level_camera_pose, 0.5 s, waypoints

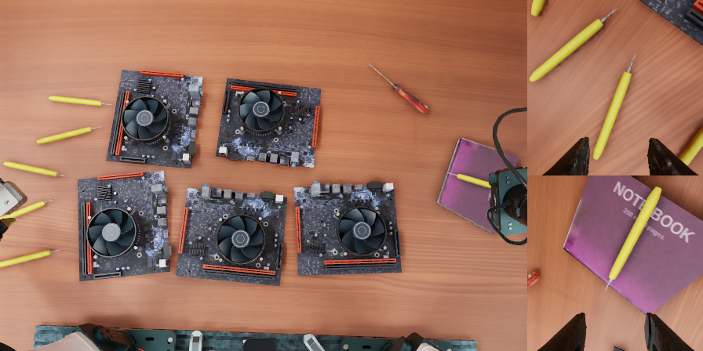R 409 737 138, 10 91 39, 15 38 -91, 35. L -455 762 95, 9 94 34, 66 20 -73, 34. Camera 863, 1 98 21, 100 -1 0
R602684284510591539515538409035 L386691274509594534566520427034

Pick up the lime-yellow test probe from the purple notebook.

R612686290488596527483524405034 L375698275520595524551510415034
